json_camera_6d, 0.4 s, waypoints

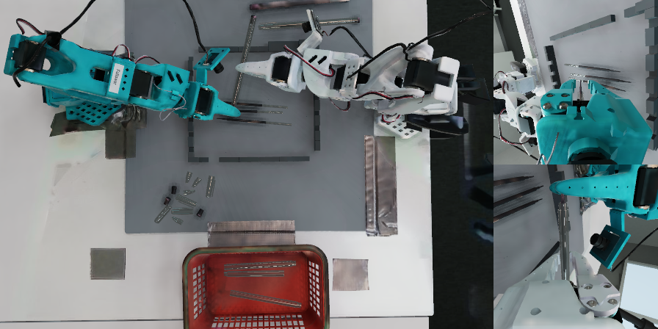R -5 -146 799, -89 -19 41, -40 -9 -91, 8. L -21 -78 805, 73 16 66, -65 -15 75, 15. Camera 865, -2 -1 -100
{"right": {"position": [-0.005, -0.146, 0.799], "rotation": [-0.206, 0.979, -0.006, -0.397, -0.089, -0.913], "gripper": 0.008}, "left": {"position": [-0.021, -0.078, 0.805], "rotation": [-0.219, 0.976, 0.010, -0.645, -0.153, 0.749], "gripper": 0.015}}

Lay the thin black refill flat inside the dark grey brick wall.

{"right": {"position": [-0.005, -0.146, 0.799], "rotation": [-0.206, 0.979, -0.006, -0.397, -0.089, -0.914], "gripper": 0.000}, "left": {"position": [-0.014, -0.086, 0.799], "rotation": [-0.202, 0.979, 0.019, -0.635, -0.146, 0.759], "gripper": 0.005}}
